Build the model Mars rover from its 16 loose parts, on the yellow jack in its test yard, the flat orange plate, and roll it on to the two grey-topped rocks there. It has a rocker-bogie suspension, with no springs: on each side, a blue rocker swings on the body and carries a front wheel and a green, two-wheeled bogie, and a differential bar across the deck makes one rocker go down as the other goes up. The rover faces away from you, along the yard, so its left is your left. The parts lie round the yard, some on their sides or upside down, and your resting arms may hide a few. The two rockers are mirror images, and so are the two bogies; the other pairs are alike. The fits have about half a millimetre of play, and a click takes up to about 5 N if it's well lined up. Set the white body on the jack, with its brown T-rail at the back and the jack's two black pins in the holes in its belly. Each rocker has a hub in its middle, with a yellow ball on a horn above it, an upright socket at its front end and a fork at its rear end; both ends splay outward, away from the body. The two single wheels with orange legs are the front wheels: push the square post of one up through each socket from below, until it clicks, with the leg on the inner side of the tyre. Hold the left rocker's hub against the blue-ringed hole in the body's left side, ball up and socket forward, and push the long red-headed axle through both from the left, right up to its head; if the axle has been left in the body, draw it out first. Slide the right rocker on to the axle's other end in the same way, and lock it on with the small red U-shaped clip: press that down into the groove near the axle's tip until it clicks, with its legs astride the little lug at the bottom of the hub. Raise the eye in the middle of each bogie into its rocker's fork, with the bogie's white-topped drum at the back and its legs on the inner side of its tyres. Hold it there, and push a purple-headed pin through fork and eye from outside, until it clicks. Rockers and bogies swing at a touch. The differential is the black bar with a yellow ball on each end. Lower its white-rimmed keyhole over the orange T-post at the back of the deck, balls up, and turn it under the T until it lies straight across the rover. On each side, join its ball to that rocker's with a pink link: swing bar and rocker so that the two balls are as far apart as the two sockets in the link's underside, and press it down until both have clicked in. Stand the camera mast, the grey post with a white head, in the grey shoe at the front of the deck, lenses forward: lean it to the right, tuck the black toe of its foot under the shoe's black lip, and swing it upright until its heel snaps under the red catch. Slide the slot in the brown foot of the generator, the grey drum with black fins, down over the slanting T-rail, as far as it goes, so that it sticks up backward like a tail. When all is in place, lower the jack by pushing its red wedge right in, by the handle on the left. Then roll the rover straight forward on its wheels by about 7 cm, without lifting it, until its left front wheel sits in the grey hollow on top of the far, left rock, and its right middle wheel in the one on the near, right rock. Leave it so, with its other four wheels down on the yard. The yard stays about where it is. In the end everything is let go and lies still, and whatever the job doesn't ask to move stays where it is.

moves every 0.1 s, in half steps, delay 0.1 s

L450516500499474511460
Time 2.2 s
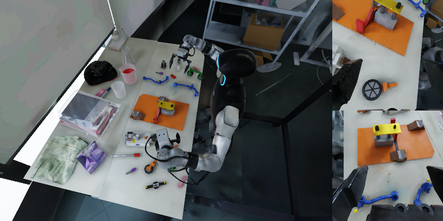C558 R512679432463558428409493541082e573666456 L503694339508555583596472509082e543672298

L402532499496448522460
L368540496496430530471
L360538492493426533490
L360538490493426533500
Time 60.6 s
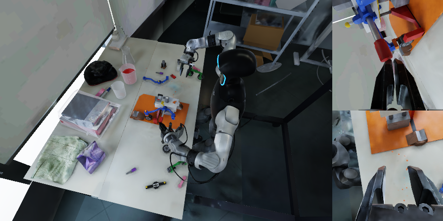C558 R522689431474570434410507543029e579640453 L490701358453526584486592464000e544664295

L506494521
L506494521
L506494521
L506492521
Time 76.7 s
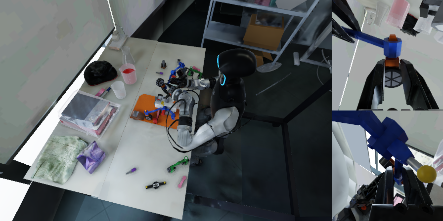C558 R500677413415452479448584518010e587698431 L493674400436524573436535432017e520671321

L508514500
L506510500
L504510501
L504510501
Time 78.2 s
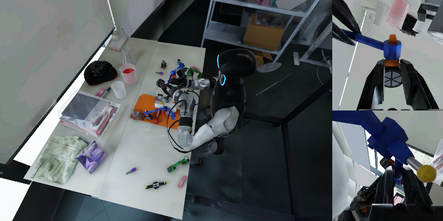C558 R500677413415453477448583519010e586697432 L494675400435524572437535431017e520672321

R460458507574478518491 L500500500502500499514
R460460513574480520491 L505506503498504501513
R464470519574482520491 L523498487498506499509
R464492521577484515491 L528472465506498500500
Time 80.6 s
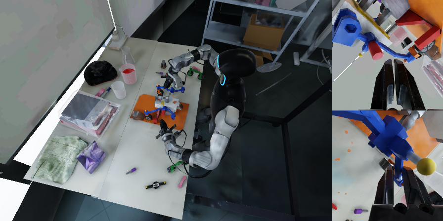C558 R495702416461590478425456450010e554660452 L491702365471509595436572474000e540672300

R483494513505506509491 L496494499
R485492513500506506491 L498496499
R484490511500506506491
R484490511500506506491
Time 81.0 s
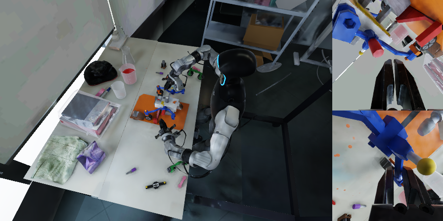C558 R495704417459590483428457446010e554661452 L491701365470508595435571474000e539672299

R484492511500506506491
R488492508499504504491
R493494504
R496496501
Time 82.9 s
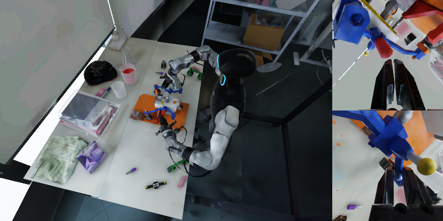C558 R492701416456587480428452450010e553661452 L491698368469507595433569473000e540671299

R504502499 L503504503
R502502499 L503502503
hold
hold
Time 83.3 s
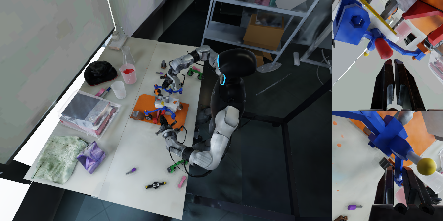C558 R492701416456588480428453449010e553661452 L491698368468507595433569473000e540672299

hold
hold
R499500496
R497500490498498501491
R497500490
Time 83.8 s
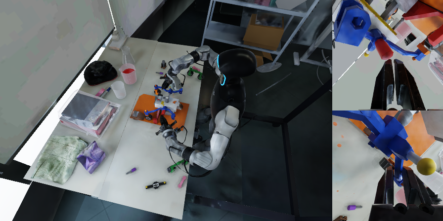C558 R492701416457588480428453449010e552661452 L491698368468507595433569473000e540672299

R498500492
R496500493
R496500493
R497500488
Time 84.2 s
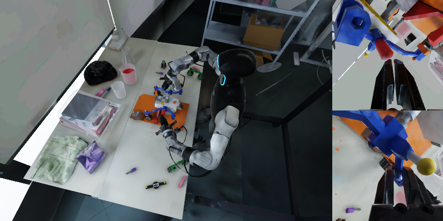C558 R492701414457588478428452449010e551662451 L491698368468507595433569473000e540672299

R496500487
R495498491
R495500491
R495500489
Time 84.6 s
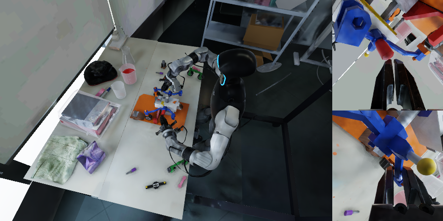C558 R491701411457588478428452450010e550662450 L491698368468507595433569473000e540672299

R495500491
R495498491
R495498489
R495498489
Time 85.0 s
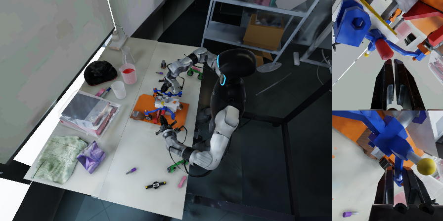C558 R490701409457588478428452450010e548663449 L491698368468507595433569473000e540672299

R495500491
R495500489
R495498491
R496498493
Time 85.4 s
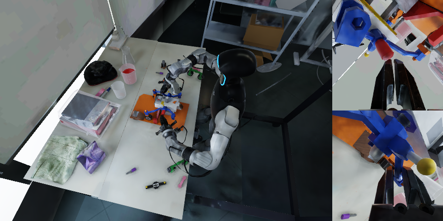C558 R490701407457588478428452450010e547664448 L491698368468507595433569473000e540672299

R496498495
R496498493
R496498495
R496498493
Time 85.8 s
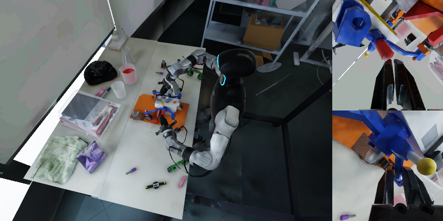C558 R490701406458588478428453450010e546664447 L491698368468507595433569473000e540672299

R496498493
R496498495
R496498495
R496498493
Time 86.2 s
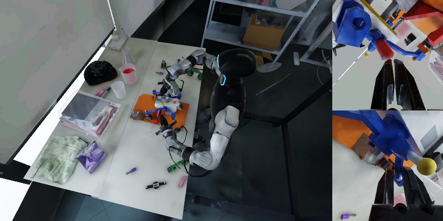C558 R489701406458588479427454450010e545664447 L491698368468507595433569473000e540672299

R496498493
R496498495
R500500500500500500491
hold
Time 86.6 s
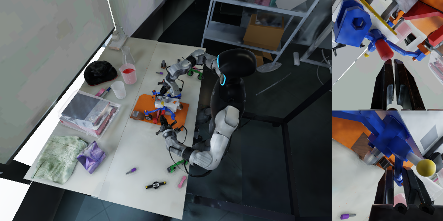C558 R489701406458588480427454449010e545664447 L491698368468507595433569473000e540671299

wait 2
R500500500500500500514 L494500479
R501500502500500500513 L488498458
R513476509500500500510 L485456434
R526452518 L487412425499500496500
R529430552511506503516 L492426407
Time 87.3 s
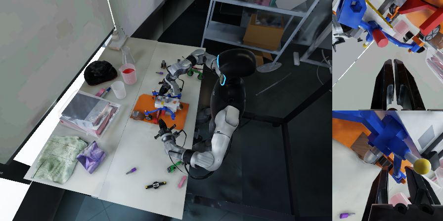C558 R490699406457588480428453449021e546663448 L490695360468509594433568471000e541667298

R525426582523512508515 L498466399507502496500
R533458615538516510508 L496496426505498496500
R543490629548514509500 L495500460
R555528636557510504500 L501502489
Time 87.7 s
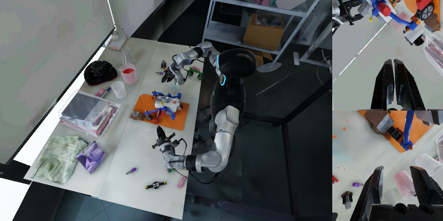C558 R495689422452587497426458447036e555654453 L489688346469507595433570473000e543660295

R563544632563504503500 L500502492
R569570618564496498500 L500502492
R572584606563492496500 L500502492
R567604589559488496500 L498502494
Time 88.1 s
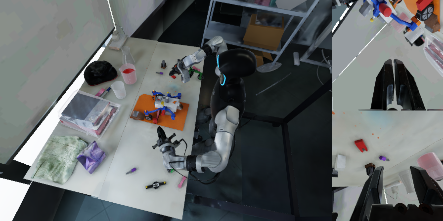C558 R507699445452582530425479437036e569650456 L489688346469507595434570473000e544659295

R560612581557486494500
R535572550539490497500
R517526531523496500500
R509502516510500499500
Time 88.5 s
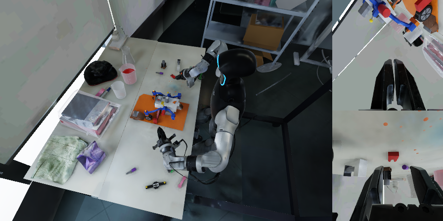C558 R515715455450573547430498429036e571656456 L489688345469508595434570473000e544659295

R512506511505502496500
R512506511
R513506511
R510504507
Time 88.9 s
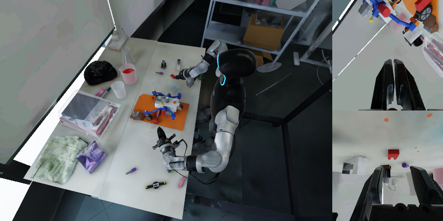C558 R515715456449572548430499428036e571656456 L489688345469507595434570473000e544659295

R506502507
R504500505
R503500503
hold
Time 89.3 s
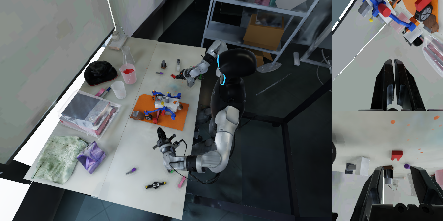C558 R516716457451572549430500429036e572656456 L489688345469507595434570473000e544659295

hold
hold
R484510509501502502500
R468518518503506503500
R464530527502506501500
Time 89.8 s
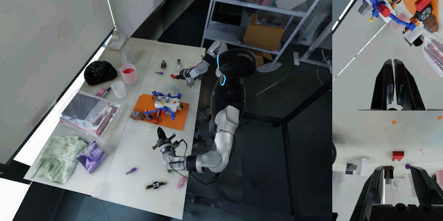C558 R515717457451572550429501430036e571658456 L489688345469507595434570473000e544659295

R467534530
R475528528
R479524521
R487514512
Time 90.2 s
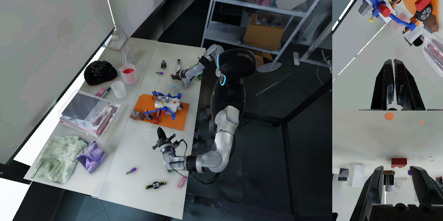C558 R510722462452570552428502431036e568663456 L489688345469507595434570473000e544659295

R493506504
R495500497498500501464
R495500495498500501463
R495500495498500501478
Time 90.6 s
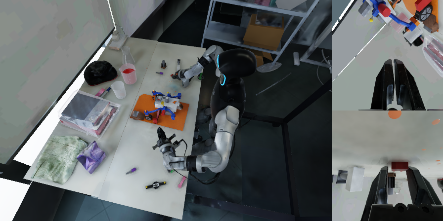C558 R510723464452570553427502431021e567664455 L489688345469507595434570473000e544659295

R495500495498500501481
R498500499498500501481
R499500498498500501481
R499488498
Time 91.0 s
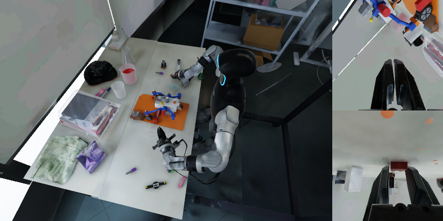C558 R509723463452571552428502431020e567664455 L489688345469507595434570473000e544659295

R499476498
R498450499
R496430499
R499450496
